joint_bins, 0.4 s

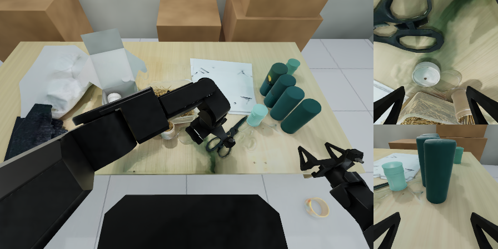R joints 21 28 -16 -79 -22 26 -12, 438 -425 76, 97 13 -23, 14 -99 0, 99. L joints 47 1 -68 62 19 -81 -74, 500 -39 77, 10 10 -99, -67 74 1, 85. Torso joints 260. Base. Camera 220 24 612, 50 -1 -86, 0 -100 1

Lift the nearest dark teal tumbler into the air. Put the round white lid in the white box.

128 128 128 128 128 128 128 253 128 128 128 128 128 128 128 219 128 144 129 128
